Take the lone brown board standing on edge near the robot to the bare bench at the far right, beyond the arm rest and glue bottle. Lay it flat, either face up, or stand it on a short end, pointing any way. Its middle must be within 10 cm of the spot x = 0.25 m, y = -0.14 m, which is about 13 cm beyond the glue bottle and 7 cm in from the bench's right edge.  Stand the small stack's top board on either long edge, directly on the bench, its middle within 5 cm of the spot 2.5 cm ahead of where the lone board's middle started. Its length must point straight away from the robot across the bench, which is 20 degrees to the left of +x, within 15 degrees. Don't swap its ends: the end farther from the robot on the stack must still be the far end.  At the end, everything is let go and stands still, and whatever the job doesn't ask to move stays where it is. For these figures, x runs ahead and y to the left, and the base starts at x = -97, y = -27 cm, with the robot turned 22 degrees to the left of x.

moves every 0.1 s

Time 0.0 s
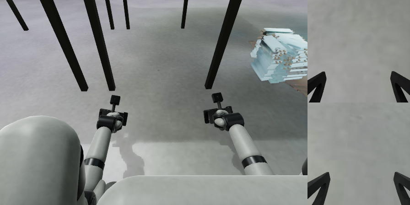C546 R580658383509567574598481505089e573604266 L446659381489567573598521496089e455605265

R496488495498495500500 L513494495496500498500
R492475491496491501500 L524486490493500496500
R490468490496489501500 L533481490493501495500
R494478493497492501500 L524489493495501496500
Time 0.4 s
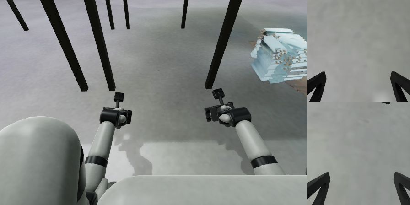C546 R577649381501569572597483516089e579603263 L454654378491574567598517494089e456605264

R492480492496492501500 L523490491494501496500
R490477489495490501500 L527488487492501495500e515503502
R488469490496488500500 L536482490493501494500e520503504
R492477494497492500500 L527488494495501495500
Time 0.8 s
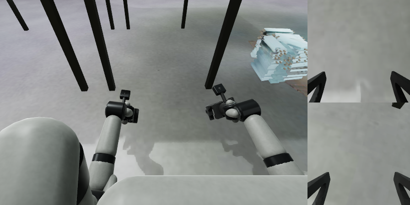C546 R574640377492573567595485529089e587599262 L464649373496581559599510493089e461606266

R490471490495489500500 L530483490493502495500
R484460484493484500500 L539472484489502494500
R484449484494482498500 L539452492493502494500
R485447485494482497500 L526441500497502495500
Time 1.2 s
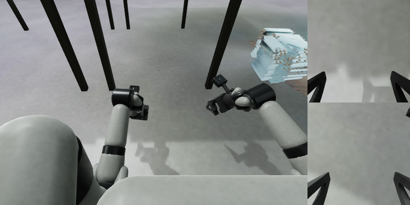C546 R568625371478579557586488549089e597590264 L477638366504588547599501490089e467605270

R484453481492482497500 L510440503502502497500
R492468488495489498500 L498461502500500501500
R493463490496489498500 L493460502503500502500
R492475491496492499500 L497470499498499501500
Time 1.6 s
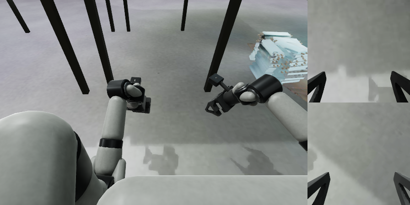C546 R563623365471584546576491564089e604582266 L479630368505587550599500489089e466604273

R492463490496490498500 L498460501502501500500
R493471492498492498500 L499471499499500500500
R500481498500497498500e505462500 L498481499497499501500
R492473492497492498500 L498470500500500500500
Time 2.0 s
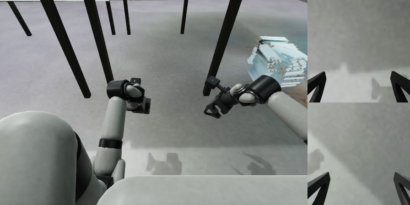C546 R561626362469586540569492572089e607578267 L479632367505587548599500489089e465604272

R495477490496493499500 L499470500499499501500
R493456494498489497500 L499458502503501500500
R494468494499492498500 L499468500497500500500
R493461492498490496500 L499459502503501499500
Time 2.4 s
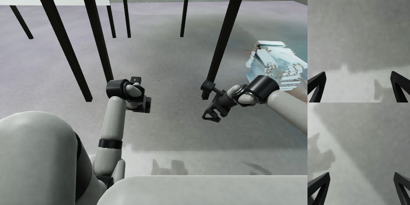C546 R557627358465589531559495581089e609572268 L479629367506586550599499488089e465604272

R496471493498493497500 L497469500500500501500
R500481498499497499500 L498480499496498501500
R495469494498492497500 L498470500500500500500
R493476490497493497500 L499469500498499501500
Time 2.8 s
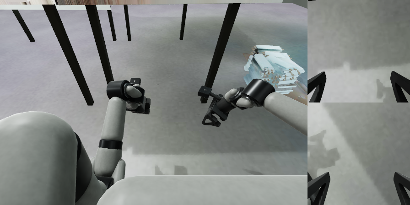C546 R555630354465591523551497586089e610569269 L479630367505587549599500489089e465604272

R489457493499489497500 L499458502503501499500
R495467497500493497500 L500471500499501500500
R499479500500497498500 L499480500496499501500
R493468493498493497500 L498471500500500501500
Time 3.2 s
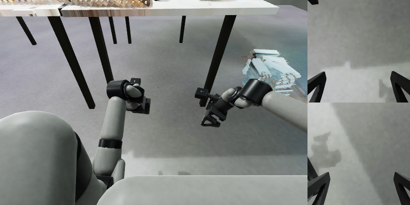C546 R554630353467592521544496590089e610567270 L479631367505587548599500489089e465604272

R491473491498493498500 L499469500499499501500
R487454494499489496500 L499457503503501499500
R495467496500493496500 L499470500500500500500
R497478500500497499500 L499480499497499501500
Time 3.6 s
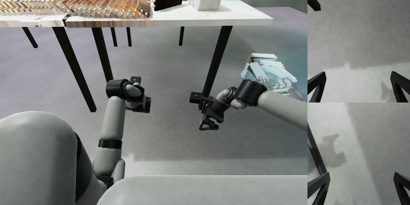C546 R550631349468594513532498595089e610563273 L479630367506587549599500489089e465604272

R494468495499493497500 L497469500500500501500
R492472493499494497500 L500470500498500500500
R485454494500490497500 L500457503503501499500
R493466498500493497500 L499469500498499501500
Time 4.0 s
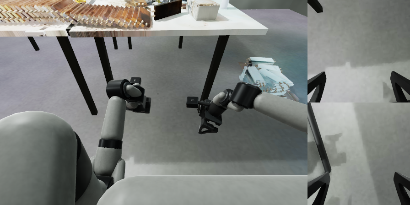C546 R548633346471596508524499597089e609562274 L479630367506587549599499488089e465604272

R490456494499491496500 L498459501503501500500
R492467495500494497500 L498470500500500501500
R494478500501497499500 L498480499496499501500
R492468497500494497500 L498471500499500501500
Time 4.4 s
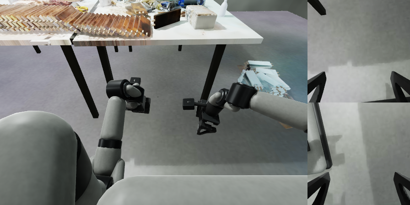C546 R545634343475597504514500599089e608560276 L479631367506587549599500489089e465604272

R492473493499494497500 L499469500498499501500
R485455495501491497500 L499457502503501500500
R490465498502494498500 L499469500500500500500
R495478500 L500480499496499501500
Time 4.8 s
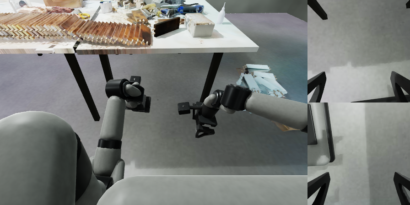C546 R541633341478598501505500600089e607559278 L479630367506587550599500488089e465604272

R491468495500494497500 L498470500499500501500
R492472494499495497500 L499469500498499501500
R484454496501492497500 L500456503503501499500
R491465499502495497500 L499470500500500500500
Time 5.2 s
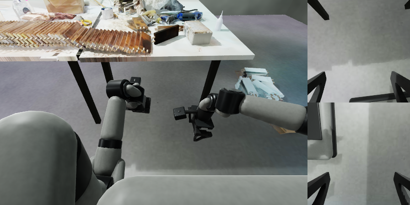C546 R538634338482598499496501600089e605559280 L479629367506586550599499488089e465604272

R496479501 L499480499497499501500
R491468496500495498500 L497470500500500501500
R492473493499496498500 L499470500498499501500
R484454496501493497500 L500457503503501500500
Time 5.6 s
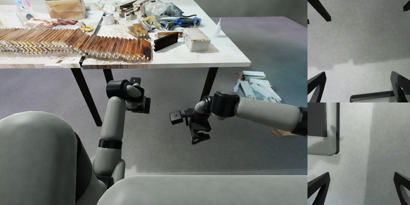C546 R536636336486599496491502600089e604559282 L479630367505587549599500489089e465604272

R490465499502495497500 L499468500497499501500
R488456497502494497500 L500459501503501499500
R492468497501496498500 L499469500500500500500
R495480500 L499479499496499501500
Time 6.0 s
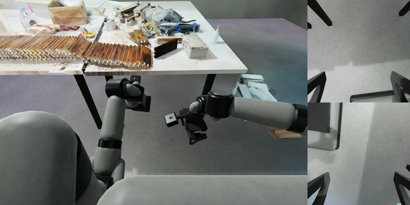C546 R533635335490599497484501599089e601557284 L479629368506586550599500488089e465604272

R491467498502496498500 L498471500499500501500
R492472494501496498500 L499470500498499501500
R484455496502494498500 L499458503503501500500
R491466499501497497500 L499469501499500500500
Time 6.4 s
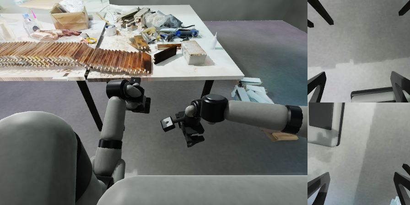C546 R530636333493600497478501598089e599558286 L479630367506587550599500489089e465604272

R495479501 L500479500497499501500
R491468496501496498500 L498468503500500501500
R493472493501496498500 L499469502498500500500
R485455496502494498500 L500457505503501499500
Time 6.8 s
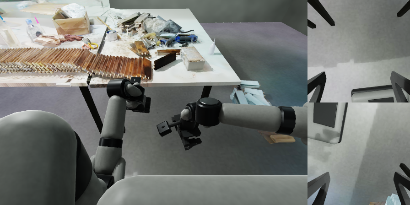C546 R528638330496600496474502597089e597558287 L479630368505587549599500489089e465604273

R490466500502496498500 L499467502498499501500
R488457497502495497500 L498459506502501500500
R491469496502496498500 L498469504499500500500
R495480500 L498479502497498501500
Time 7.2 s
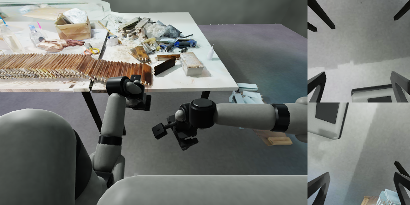C546 R524637330500600499468501595089e594557290 L479629369506587549599500488089e465603274

R491467498502496498500 L497469503500499501500
R492471495500497497500 L499471502498499500500
R483454496502494498500 L499459506502501499500
R490466499502496498500 L498468503498499501500
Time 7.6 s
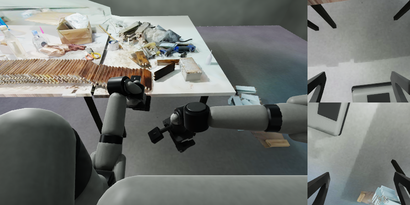C546 R521637328504600500463502593089e591557292 L479629370506587549599500489089e466602275

R489457497503495497500 L498457507502501500500
R491469496502496498500 L498467503498499501500
R491471497501497499500 L499480502497499501500
R493474499501497499500 L498492500497499501500
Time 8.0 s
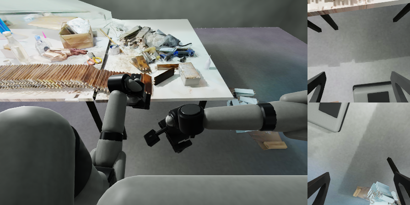C546 R518637326506600501458502591089e589556294 L479630371505588548599500489089e466602277

R493476497501497498500 L499495500
R494480498502498498500 L498497501
R494483498 L498498501
R496487498501498500500 L498499501
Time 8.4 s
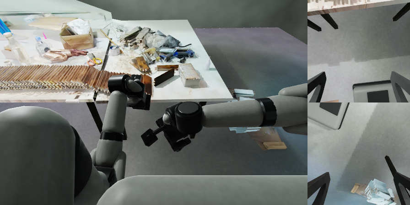C546 R516632326508600503455501589089e587553296 L479630371505588547599500489089e466602277

R497489498 L498499501
R498490497500499499500
R498490497
R496489498501499499500
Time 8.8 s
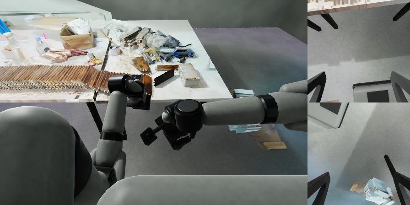C546 R516630325509600503454501589089e587551296 L479630371505588547599500489089e466602277

R496491498
R498494498
R499495499
R499496499
R500496499
R500496499
R499496499
R500496499
R500496499
R500496499
R499496499
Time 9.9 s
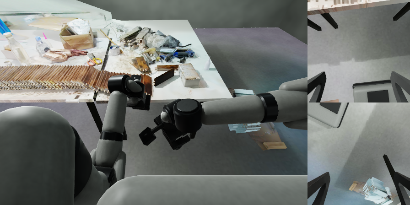C546 R515628325509599504453501588089e586550297 L479630371505588547599500489089e466602277

R500496499
R500497499
R500498499
R500498499
R500498499
R500498499
R500498499
R500498499
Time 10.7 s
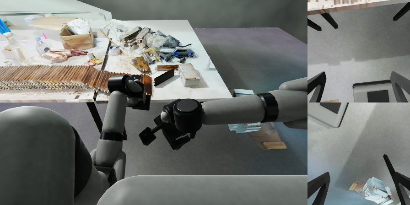C546 R515628325510599504453501589089e586550297 L478630371505588547599500489089e466602277

R499498500
R500498500
R500498500
B505498500
B509496502
B514495503
B517493503
B518493504
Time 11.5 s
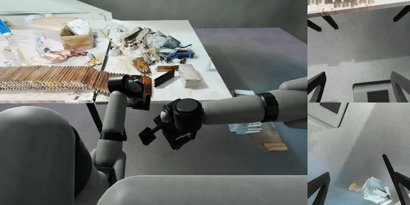C546 R515628325510599504453501588089e586549297 L478630371505588547599500489089e466602277

B518493504
B518493504
B518493504
B518493504
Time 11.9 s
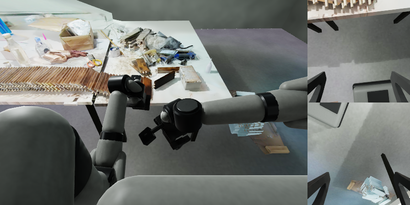C546 R515628325510599504453501588089e586549297 L478630371505588547599500489089e466602277

B518492504
B518492504
B518492504
B518493504
